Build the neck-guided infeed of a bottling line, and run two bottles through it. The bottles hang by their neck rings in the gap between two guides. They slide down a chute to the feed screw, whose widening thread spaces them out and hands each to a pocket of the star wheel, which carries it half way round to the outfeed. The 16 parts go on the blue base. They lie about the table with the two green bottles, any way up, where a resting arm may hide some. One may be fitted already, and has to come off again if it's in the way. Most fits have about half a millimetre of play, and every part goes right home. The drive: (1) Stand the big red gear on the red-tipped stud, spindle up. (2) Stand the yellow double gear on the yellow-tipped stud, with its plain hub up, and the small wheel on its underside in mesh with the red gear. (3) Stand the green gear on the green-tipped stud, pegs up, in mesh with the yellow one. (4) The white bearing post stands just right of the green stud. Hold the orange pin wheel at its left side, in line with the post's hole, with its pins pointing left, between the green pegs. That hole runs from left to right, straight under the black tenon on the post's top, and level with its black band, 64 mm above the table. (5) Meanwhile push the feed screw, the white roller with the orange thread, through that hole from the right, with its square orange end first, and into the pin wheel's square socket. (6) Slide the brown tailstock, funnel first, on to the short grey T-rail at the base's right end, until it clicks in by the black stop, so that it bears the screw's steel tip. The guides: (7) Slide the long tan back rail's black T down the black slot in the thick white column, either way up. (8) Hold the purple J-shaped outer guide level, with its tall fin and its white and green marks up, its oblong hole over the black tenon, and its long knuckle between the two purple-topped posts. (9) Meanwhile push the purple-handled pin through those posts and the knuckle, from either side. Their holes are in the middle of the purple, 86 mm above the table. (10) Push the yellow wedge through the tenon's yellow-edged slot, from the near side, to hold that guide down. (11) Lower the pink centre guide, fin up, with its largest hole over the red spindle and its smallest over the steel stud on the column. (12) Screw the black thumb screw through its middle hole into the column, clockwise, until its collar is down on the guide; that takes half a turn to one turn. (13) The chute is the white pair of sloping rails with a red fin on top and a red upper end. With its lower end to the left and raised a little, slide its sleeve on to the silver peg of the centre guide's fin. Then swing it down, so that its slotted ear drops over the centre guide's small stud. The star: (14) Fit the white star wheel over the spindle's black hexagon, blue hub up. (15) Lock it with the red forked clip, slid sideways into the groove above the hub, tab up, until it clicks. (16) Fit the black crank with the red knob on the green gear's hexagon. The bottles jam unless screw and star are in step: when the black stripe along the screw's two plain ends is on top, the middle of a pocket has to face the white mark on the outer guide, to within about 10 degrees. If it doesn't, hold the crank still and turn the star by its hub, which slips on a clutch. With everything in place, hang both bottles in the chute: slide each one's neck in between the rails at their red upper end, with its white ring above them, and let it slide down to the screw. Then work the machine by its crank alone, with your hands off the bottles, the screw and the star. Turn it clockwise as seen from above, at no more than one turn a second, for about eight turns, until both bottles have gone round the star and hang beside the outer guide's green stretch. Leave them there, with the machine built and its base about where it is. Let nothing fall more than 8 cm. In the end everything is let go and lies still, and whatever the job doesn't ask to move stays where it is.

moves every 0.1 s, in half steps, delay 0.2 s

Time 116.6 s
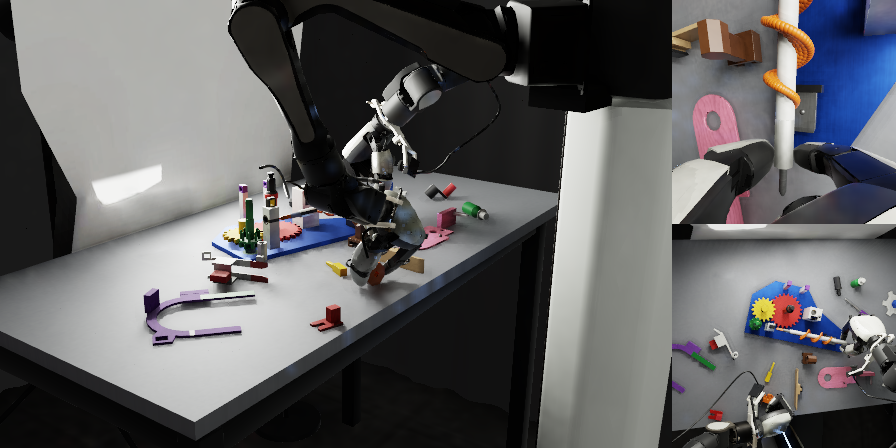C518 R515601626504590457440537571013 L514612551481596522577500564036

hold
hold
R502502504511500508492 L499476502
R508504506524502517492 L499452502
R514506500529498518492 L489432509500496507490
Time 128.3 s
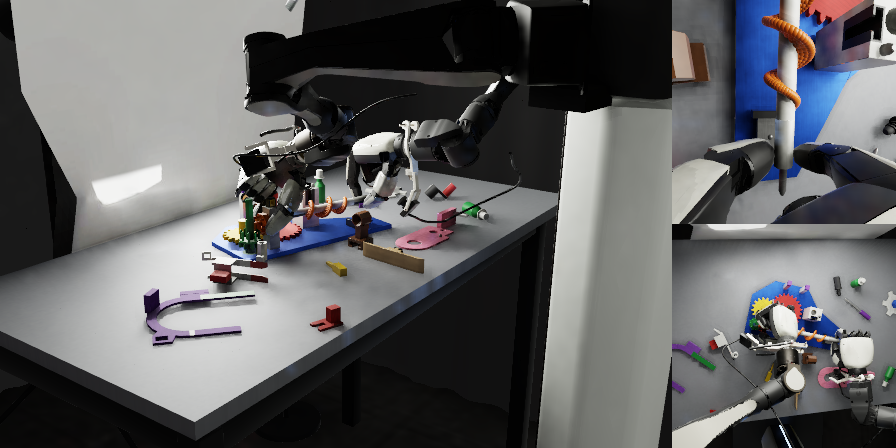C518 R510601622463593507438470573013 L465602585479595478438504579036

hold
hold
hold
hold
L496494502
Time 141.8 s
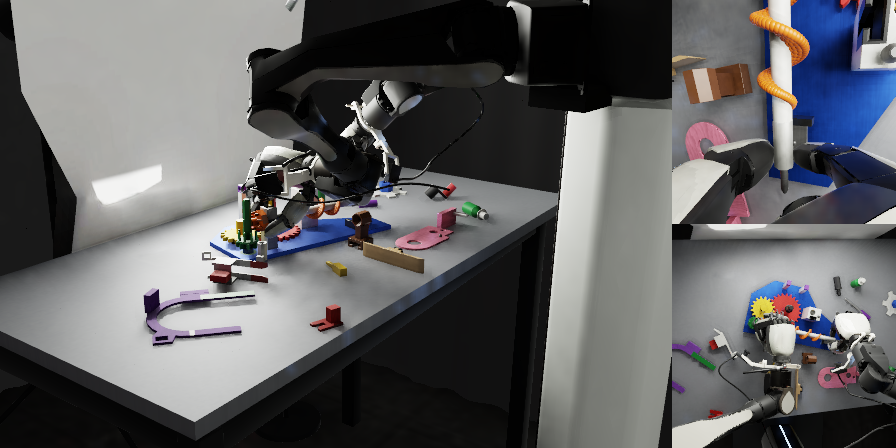C518 R507601620507594467443531576013 L465600586455589510443463573039

R500500497
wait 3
L500500500500500500460
L500500500500500500460
L501502498500500500469
L500502500500500500469
L500500500500500500469
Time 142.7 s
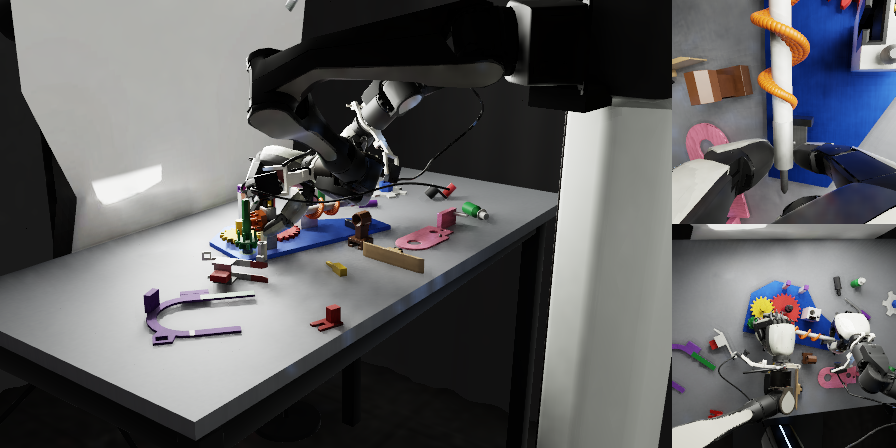C518 R507601620507594467443531576013 L464600586455589510443462573035

R502500501497500498492 L498500499504500505490
R502498501 L498500499509500509490
R500498500495500497492 L498500499512500511490
R501500498493500495492 L498500499512500511490
R500500500492500494492 L498500499512500511490
R502502504495500494492 L500500497512500511490
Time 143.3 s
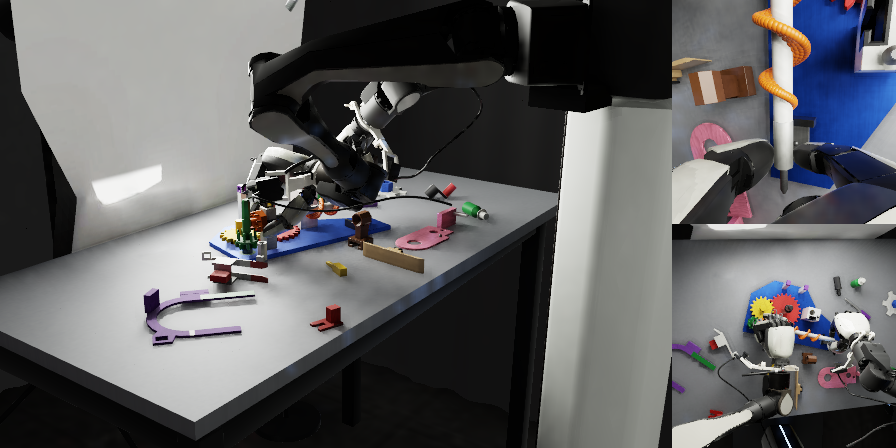C518 R507601619508593464443534575013 L464600586451586516444456570035

R512506521500504490492 L500500500510500510490
R517508524501504488492 L498500499510500510490
R518508523499506487492 L500500500505500506490
R518508523498506486492
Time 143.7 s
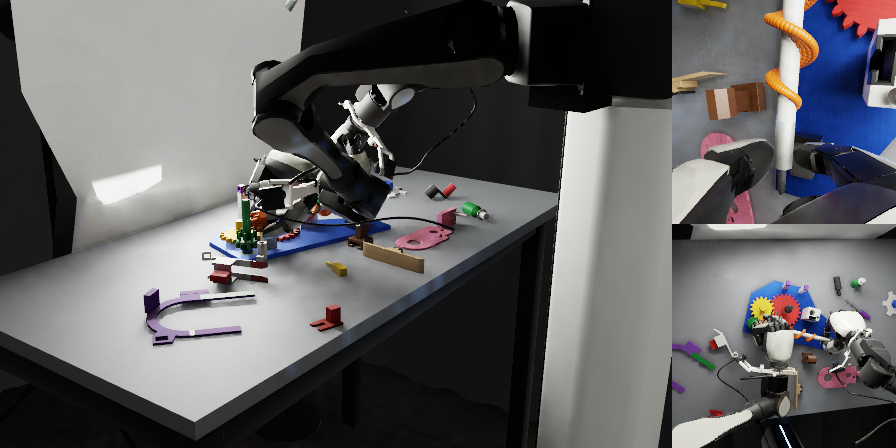C518 R504600616510590458441539570013 L464600586446581522448446566036

R518508523500506490492
R518508520503506492492
R519508521503506492492
R519508521503506492492
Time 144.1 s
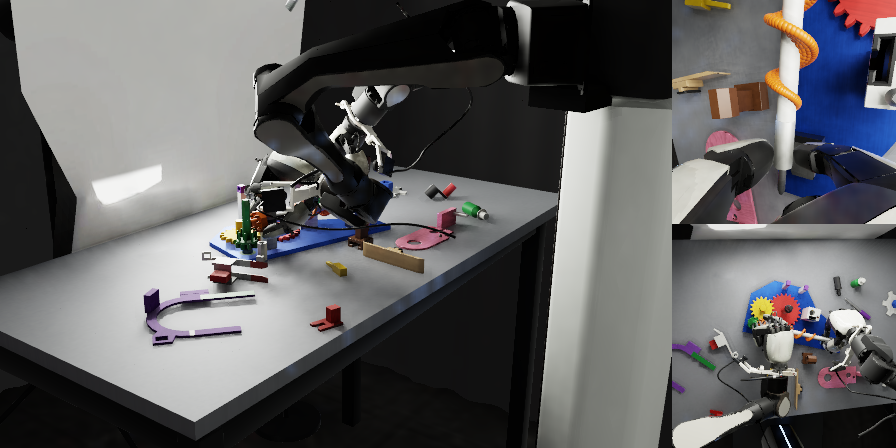C518 R504600616512589456442543569013 L465600586445580523448445566036

R519508521503506492492
R518508520505506493492
R516506519505504493492
R514506515503502495492
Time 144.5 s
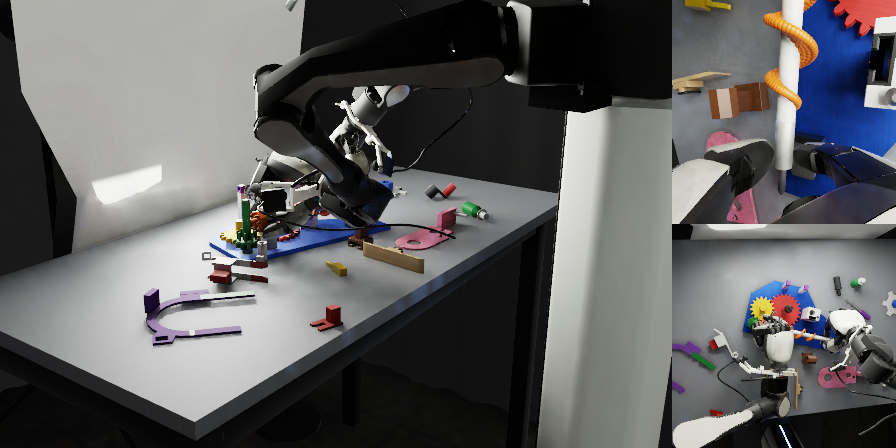C518 R504600616512589455442543569013 L465600586444580523448445566036

R511506513
R509504511
R507502510
R507502507
R507502507
R506502509 L498500499500500500515
R504502508 L498500499500500500515
R505502506 L500500500500500500511
R503500507 L502500501501500498506
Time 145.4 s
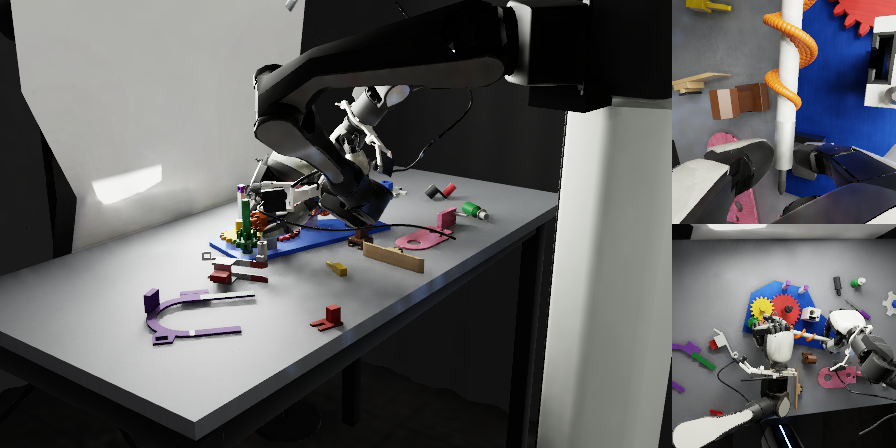C518 R504600616512588454443544570013 L465600586444580523449445566036

R494500498 L504500501501500498505
R492500494
R493500493
R495500494
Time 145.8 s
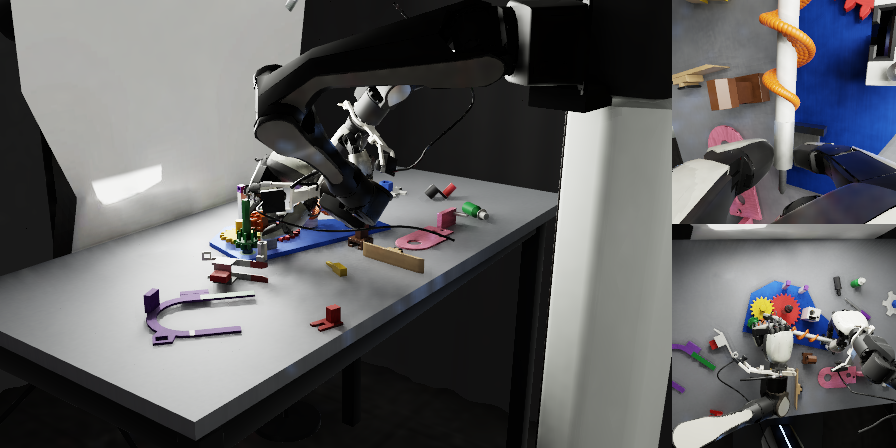C518 R506600617513589455444544571013 L464600586444579524449444565039

R496500495
R496500495
R498498496
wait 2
R496502495507500505492
R496506492515500510492
R498506489516500509492
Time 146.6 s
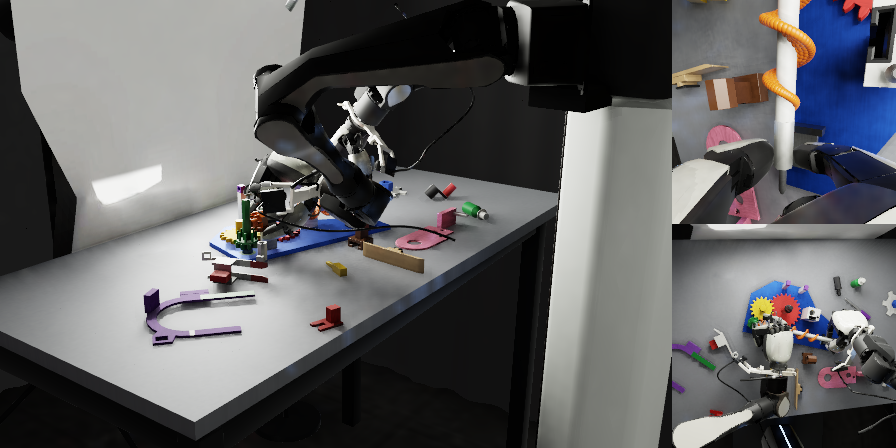C518 R506600618512589457444542571013 L464600586444579523449444565039

R499504487511498505492
R495502487509498504492
R494502488508498506492
R497502490
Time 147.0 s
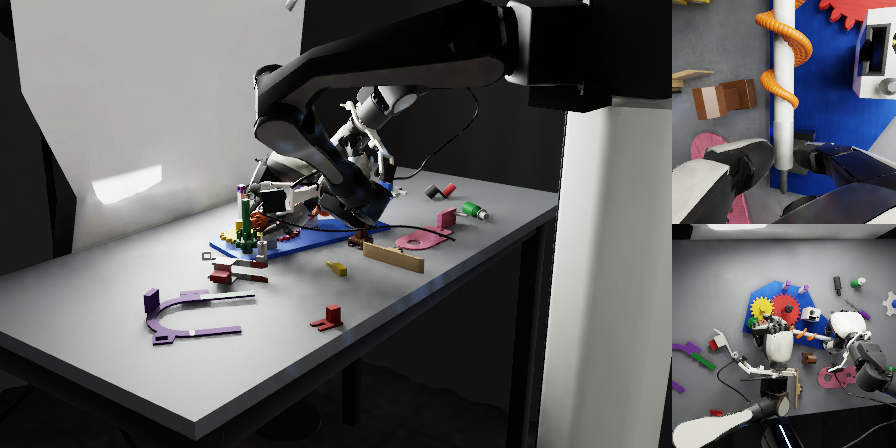C518 R504601617506593465442532575013 L464600586444579523449444565039

R500502493
R502502494
R502502494
R500502493
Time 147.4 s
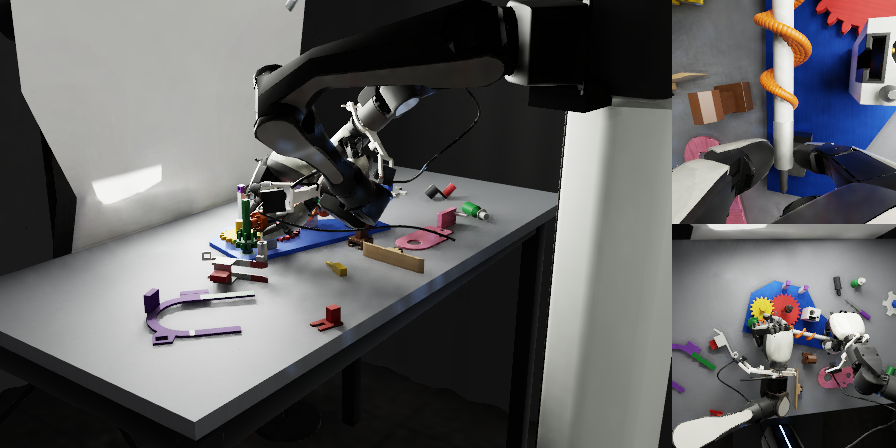C518 R503601617504595468441528576013 L464600586444579523449444565039

R500502493
R501500496
R501500496
R499500494
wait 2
R497498498 L502484494
R493496500 L505468489
R493496500 L506458487
R494496498 L508458486
R494496498 L509462487497500493500
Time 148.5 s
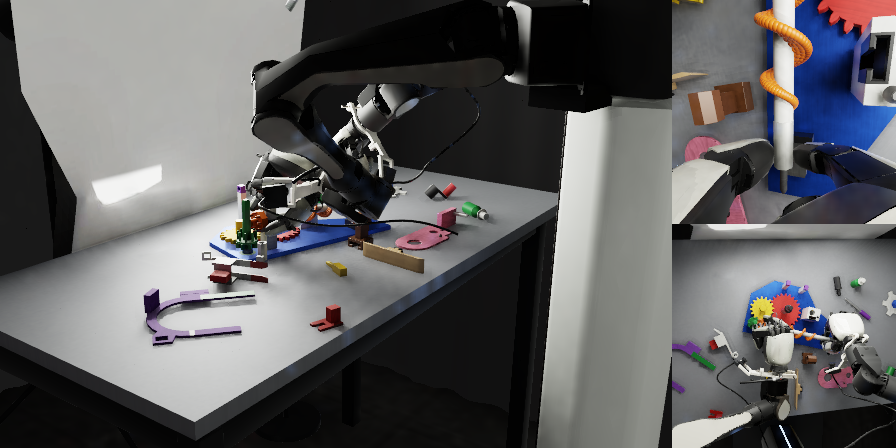C518 R504601617505595468441528576013 L465597585445580524448445566039

R494498498 L510466490495502487500
R494498498 L505472496492504477500
R494496498 L502480501489506470500
R494496498 L498484506487506466496
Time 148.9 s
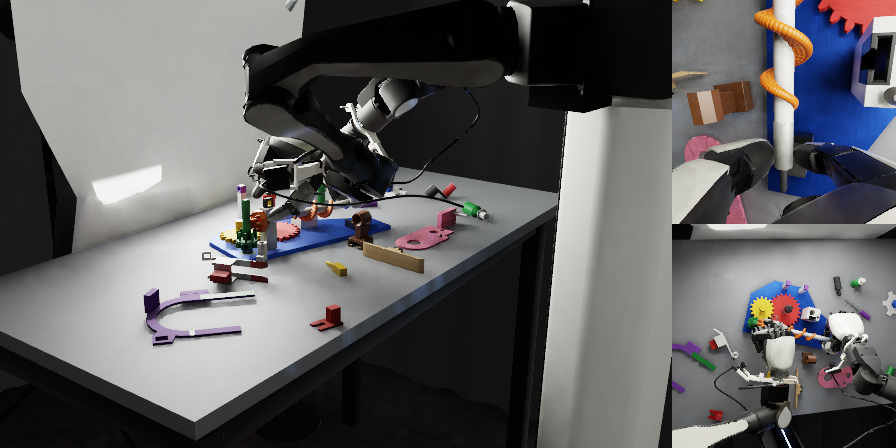C518 R504601617506595469441528576013 L468590582452585522445452568039

R494496498 L496488509487506466500
R496496499 L495488511488506465500
R496496499 L495490511488506465500
R496498499 L494490513488504465500
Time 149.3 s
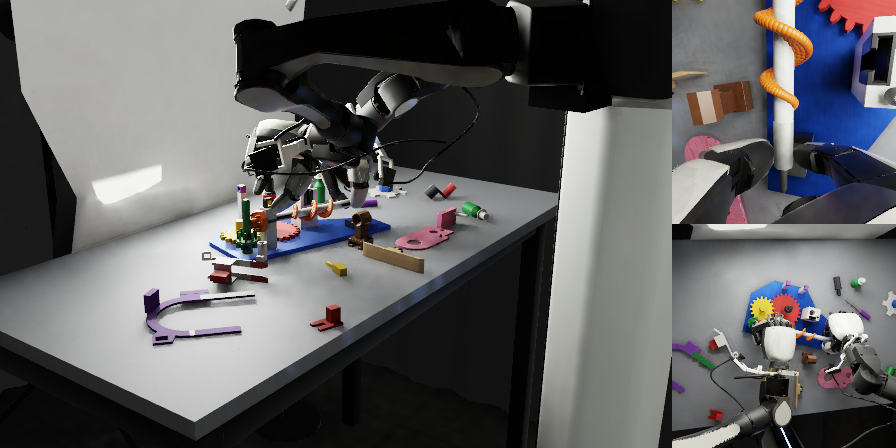C518 R504601617506595469441529576013 L468588584471595515440470574039

R496498499 L495490514490504466500
R497498498 L497490515492504470500
R497498498 L495490514492502473500
R497498498 L500494514496502478500
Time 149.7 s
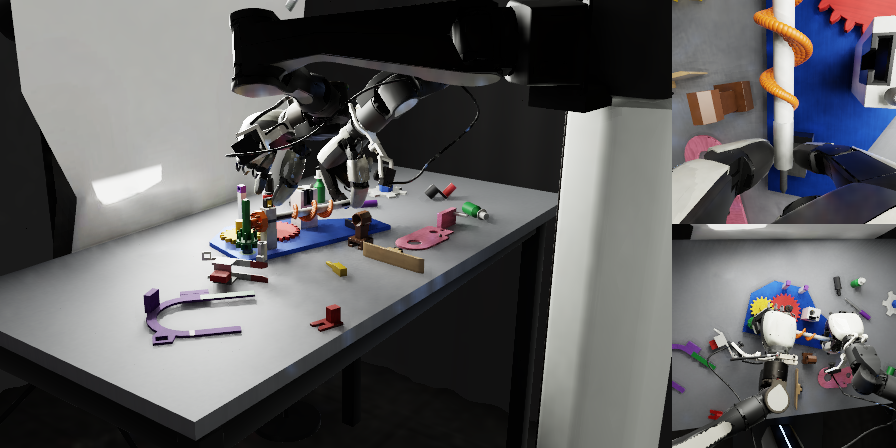C518 R504601617506595469441529576013 L468587586496600506439493579039

R497498498 L502494514498502482500
L501496508498502489500
L500496507499500492500
L498498506
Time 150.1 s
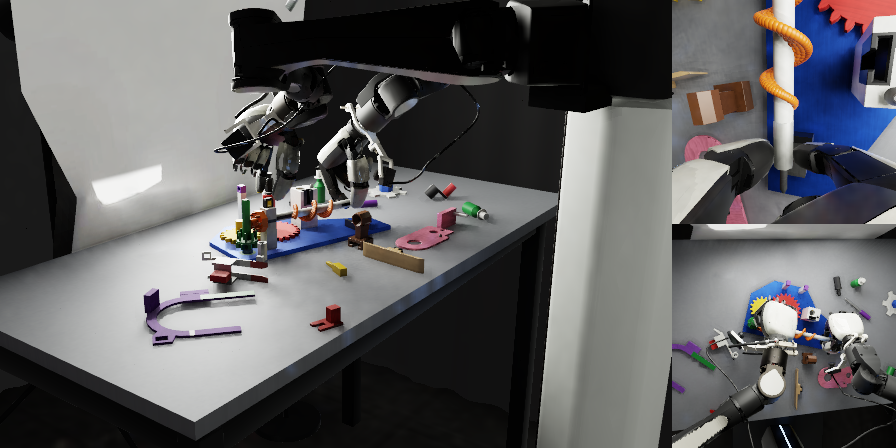C518 R504601616506595469441529576013 L468586588508600502440503580039

L499498504
hold
hold
hold
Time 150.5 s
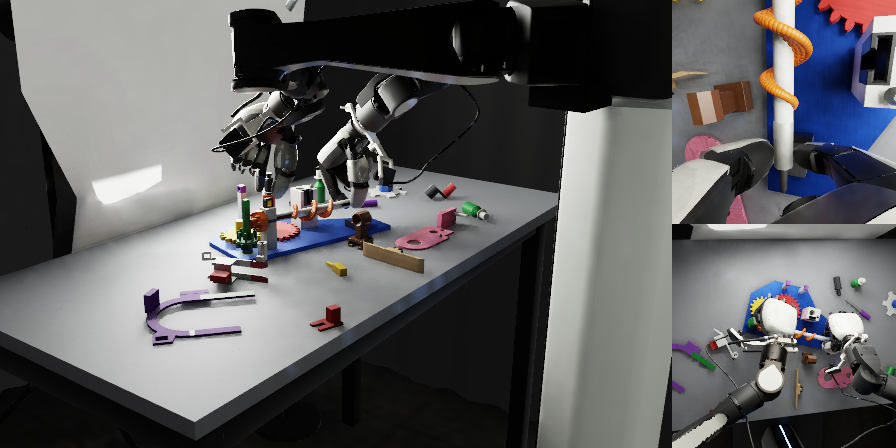C518 R504601617506595469441529576013 L468586588510599502440505580039

R498498499500502500517
R498498499500502500517
R498500499500500500512
R510506507503498495507
R516510519505504493506
R514508518503504495505
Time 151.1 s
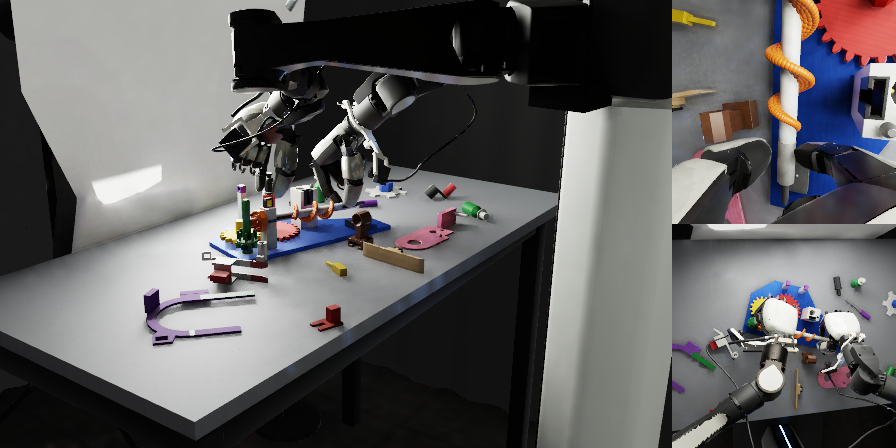C518 R500599613502594466439529574017 L468586588510599502440505580039

R511506513502502497505
R507504507501502498505
R504502505500502500505
hold
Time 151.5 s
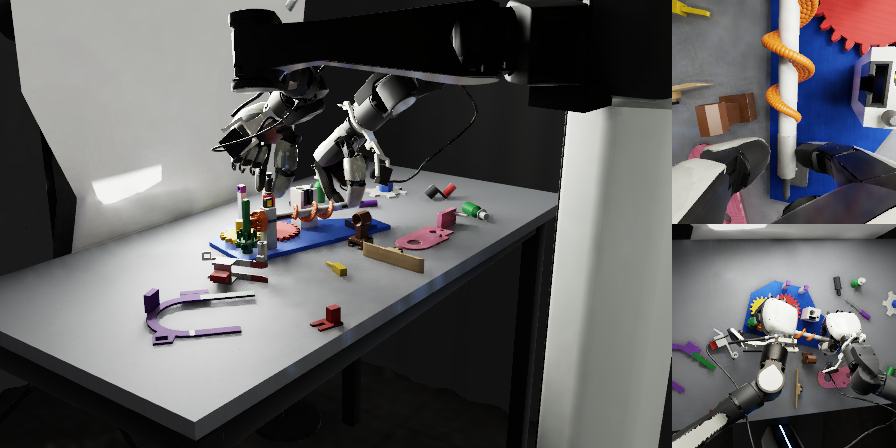C518 R502600615504594467441529575018 L468586588510599502440505580039

hold
hold
hold
hold
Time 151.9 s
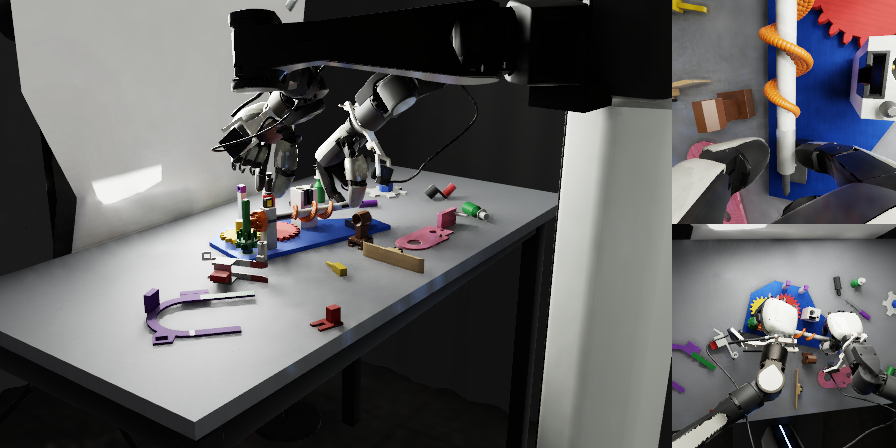C518 R502601615504594467441529576019 L468585588510599502440505580039

R502480504
R503460510
R499440512503498502505
R492426514507498505505
R505452479515492506514
R515484444521486508514
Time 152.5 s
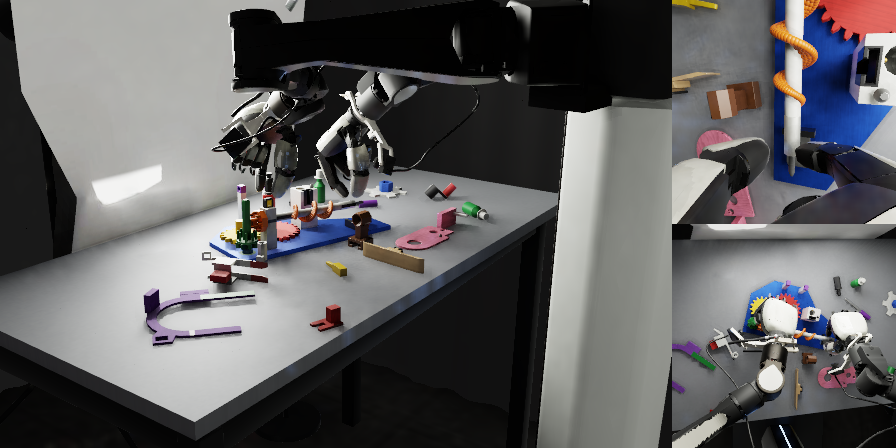C518 R503594617506595469440528575019 L468585588510599502440505580039

R519502438515484503511
R522514427516480502514
R521514429521482505513
R519514445516486502510
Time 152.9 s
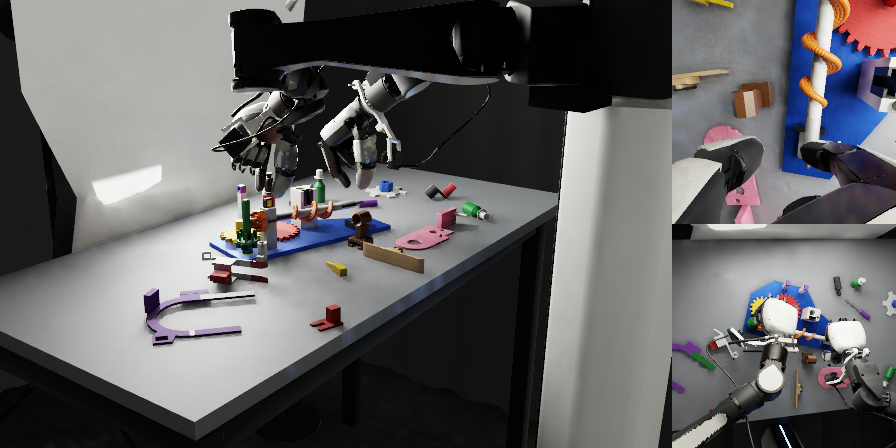C518 R505590610503598481434516573028 L468585588510599502440505580039

R517516441510486500507
R511514449510488503506
R509510463509490501505
R506518470506492499505
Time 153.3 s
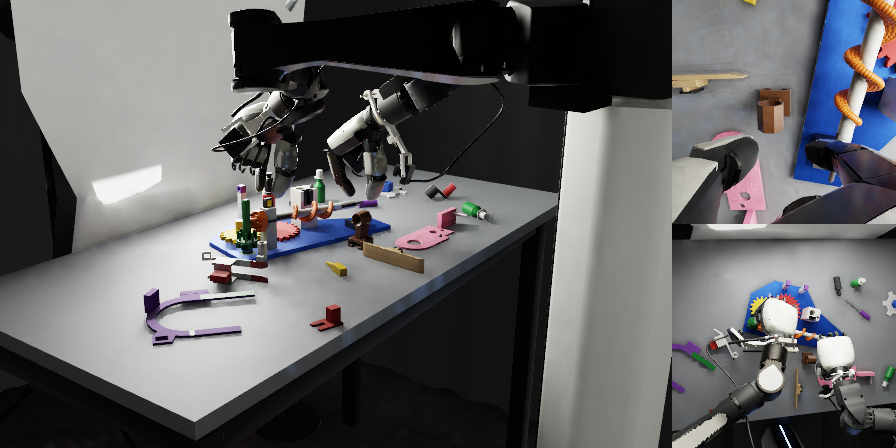C518 R508592602502600493428506569034 L468585588510599502440505580039

R502524484506494502505
R503520490504496501500
R504520491503496500500
R499516492
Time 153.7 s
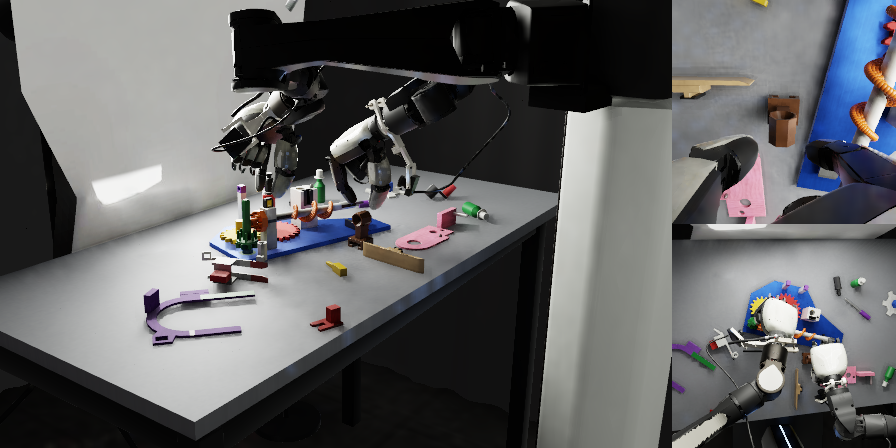C518 R510595598501600498425502566035 L468585588510599502440505580039

R497514493502496501500
R499514494
R500514497
R500512497
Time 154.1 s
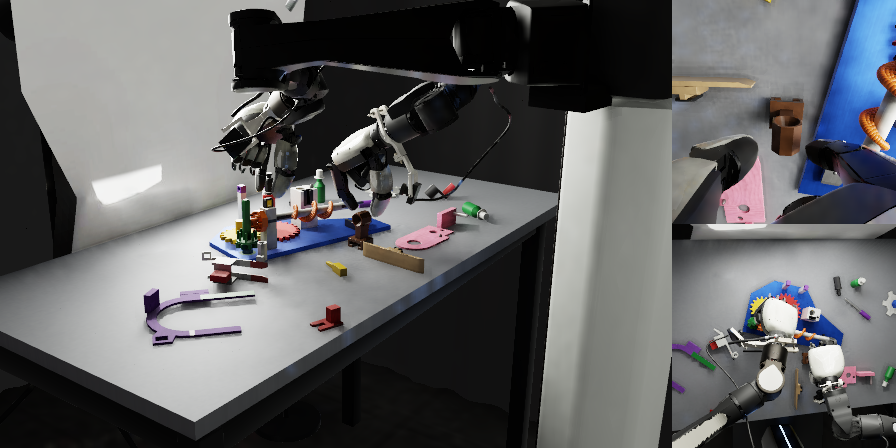C518 R510598598500600500424500565035 L468585588510599502440505580039

R498510496
R498508496
R498506496
R498504496
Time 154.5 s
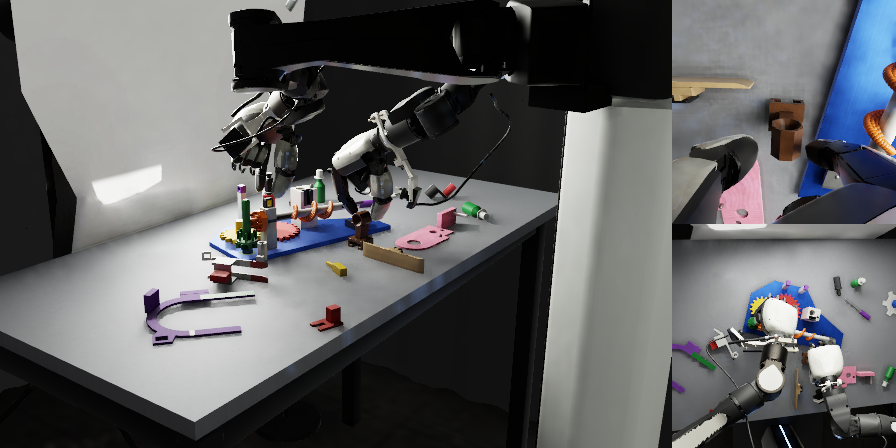C518 R510600598500600500424500565035 L468585588510599502440505580039

R498502496
R498500496
R498500496
hold
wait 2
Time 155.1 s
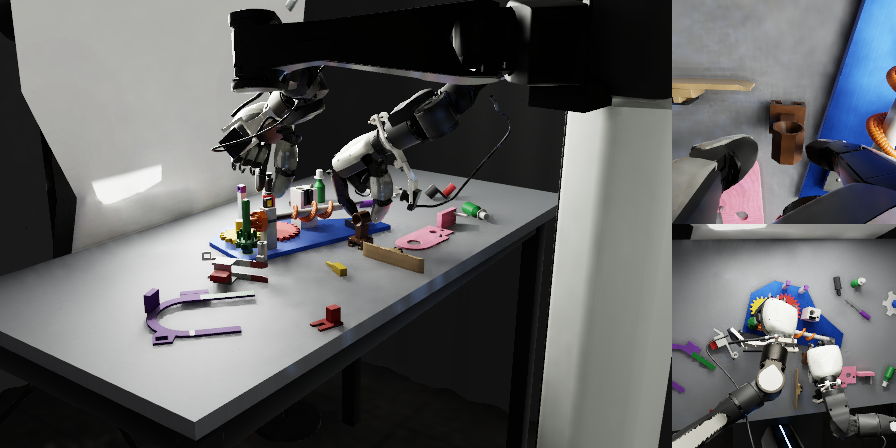C518 R510600597500600500424501565035 L468585588510599502440505580039

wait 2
R499514502
R499524502
R503524502
R503522500
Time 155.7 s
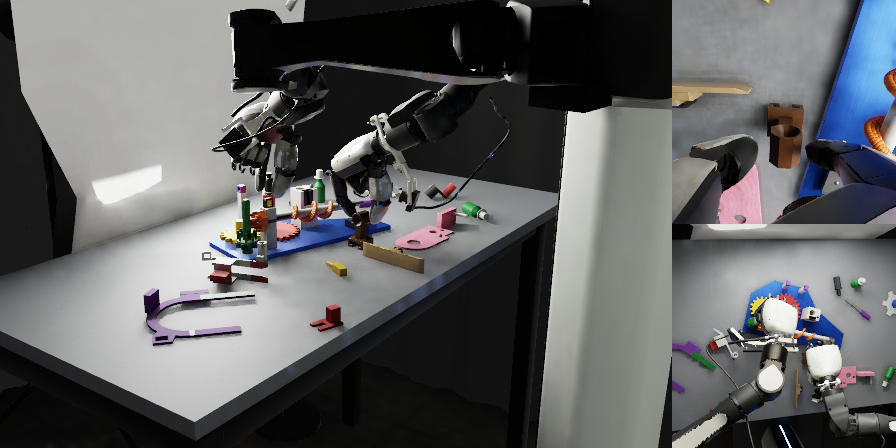C518 R509602597499600500424500565035 L468585588510599502440505580039

R500518500
R501516498
R503514500
R501514498
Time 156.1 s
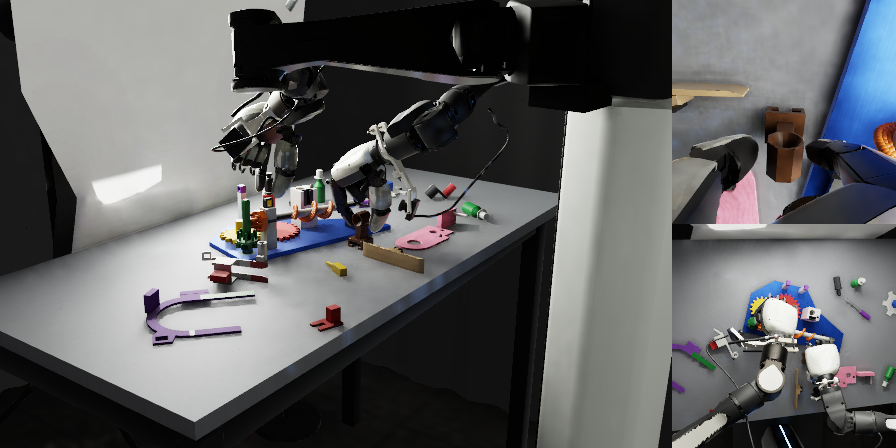C518 R509605598500600500424500565035 L468585588510599502440505580039

R503512500
R501512498
R501510498
R501508498
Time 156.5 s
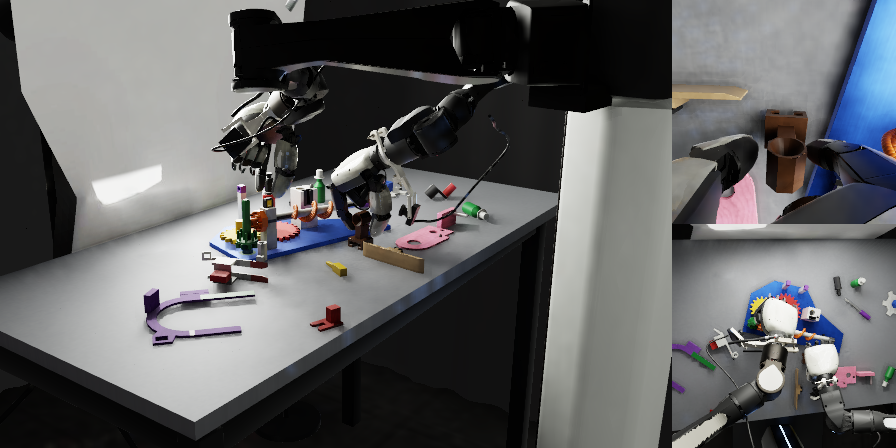C518 R509607597500600500424500565035 L468585588510599502440505580039

R501504498501500498462
R500502500501500498462
R500500500500500500478
R500500500500500500492
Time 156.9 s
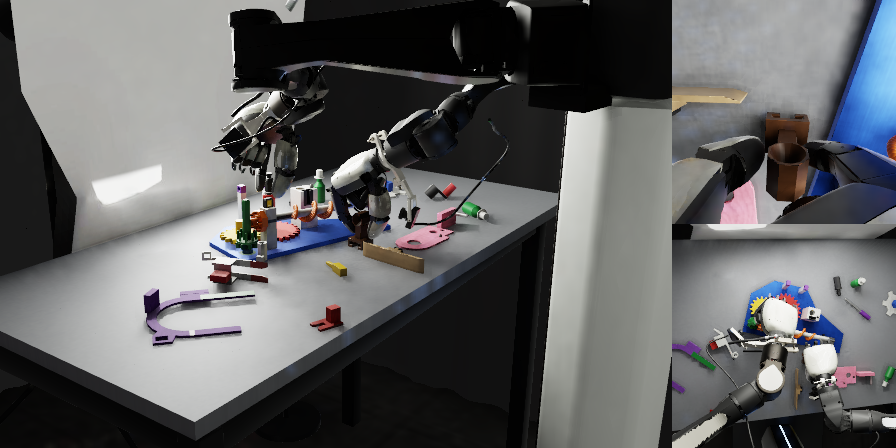C518 R509608597500600500424500565013 L468585588510599502440505580039

R502500501500502500492
R502500501500502500492
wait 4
R500474503
R499450504
R497428508500504503492
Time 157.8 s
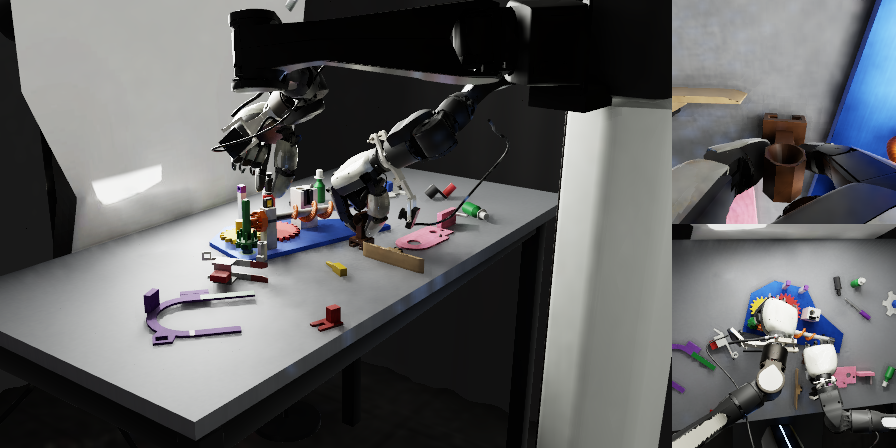C518 R510608597501600500424501565013 L468585588510599502440505580039

R494414513501506506492
R496430512500506503492
R502438528500506503492
R509438543500508503492
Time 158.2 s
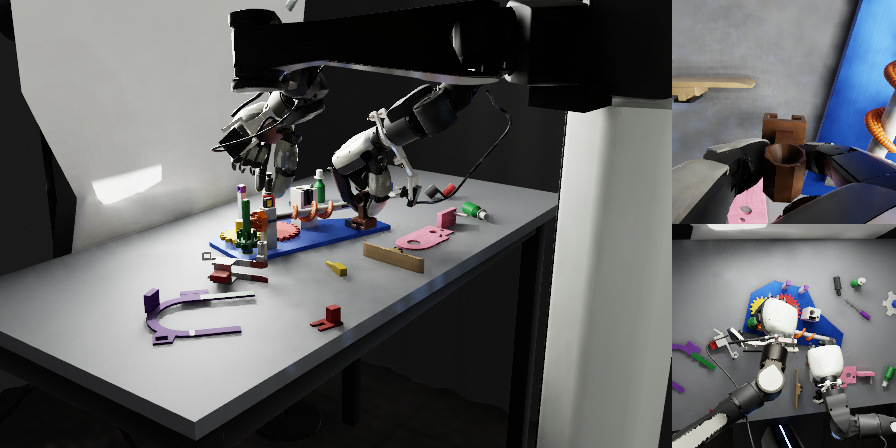C518 R510597598502600500425501566013 L468585588510599502440505580039

R509436553499510504492
R513456568499512504492
R518476582500512503492
R525488589502512501492
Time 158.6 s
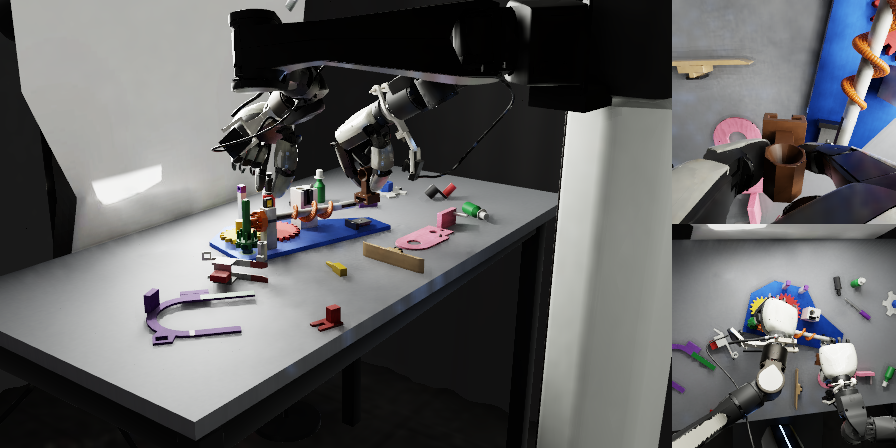C518 R512587604502600499428502569013 L468585588510599502440505580039

R520492565502510501492
R518504564502510501492
R520516568502510501492
R523522575502510501492
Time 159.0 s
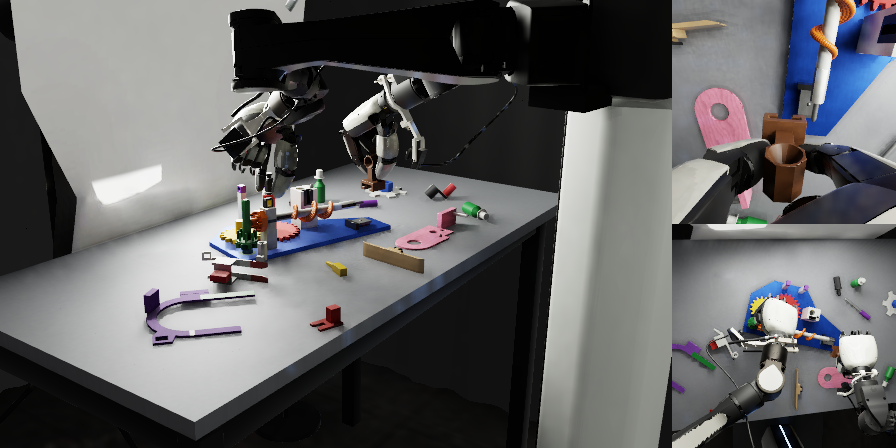C518 R515585616501600500432501573013 L468585588510599502440505580039

R522542562503512500492
R512552538503508500492
R508544513
R503538500 L498508499500500500490
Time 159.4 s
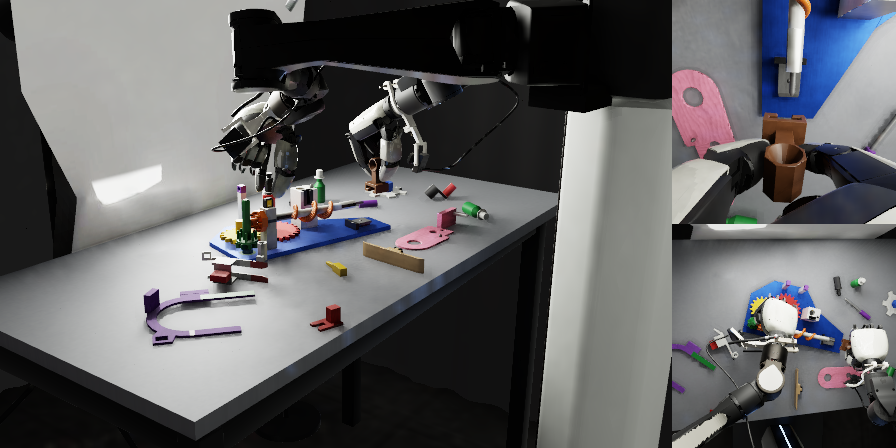C518 R518591626499600500436500577013 L468585588510599502440505580039

R500534497 L498516499500500500490
R498526499 L500516497499500502493
R501524498 L500516497
R498522499 L500514500
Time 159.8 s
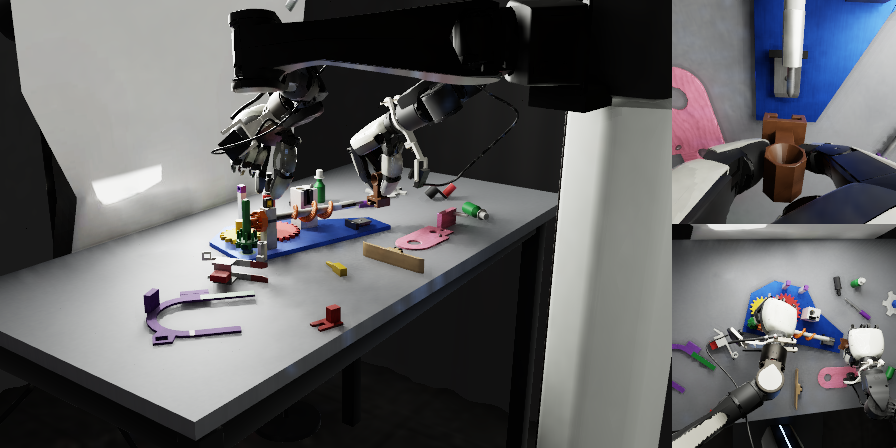C518 R519598627501600500437500577013 L468587588510600502440505580031

R498518499 L498514499
R498514499 L498514499
R497512498 L501514498
R498510499 L501512498
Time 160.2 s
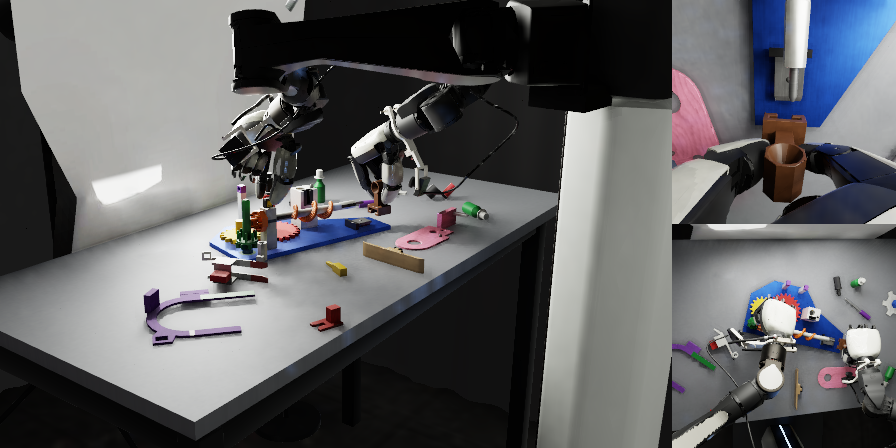C518 R519601627501600500436500577013 L468589588510600502440504580031

R498510499 L500508500
R498510499 L498504499
R498508499
R498508499
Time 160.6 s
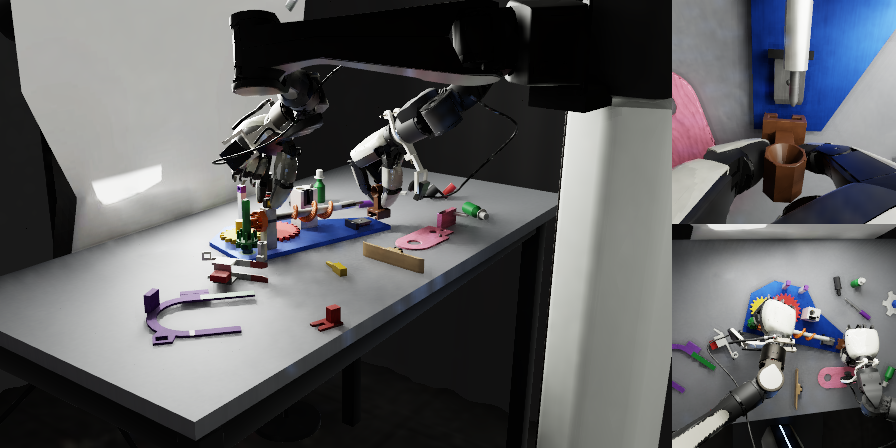C518 R519603627501600500436500577013 L468591588509600501440505580031

R497504500
hold
hold
hold
